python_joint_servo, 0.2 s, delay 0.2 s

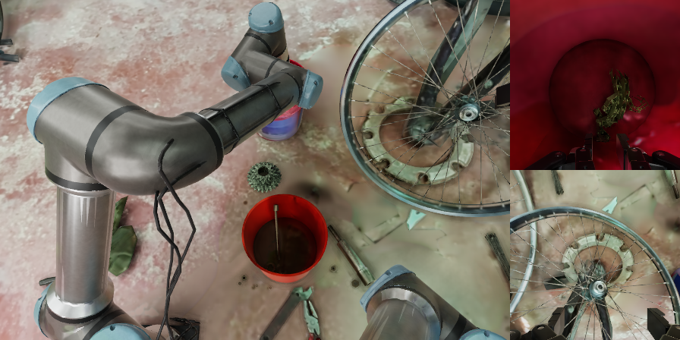R joints 44 -127 110 -95 -71 -40, 373 -377 432, 48 -2 -88, 3 100 -1, 88. L joints 57 -52 78 -127 -90 1, 714 11 97, 17 -11 -98, 56 83 0, 29. Camera 5 15 882, 49 8 -87, 2 -100 -8
right.servo_j([0.773, -2.212, 1.916, -1.657, -1.235, -0.703])
right.gripper.move(0.088)
left.servo_j([1.002, -0.914, 1.363, -2.222, -1.577, 0.023])
left.gripper.move(0.029)

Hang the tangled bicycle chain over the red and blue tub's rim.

left.servo_j([0.999, -0.914, 1.414, -2.345, -1.560, -0.100])
left.gripper.move(0.030)
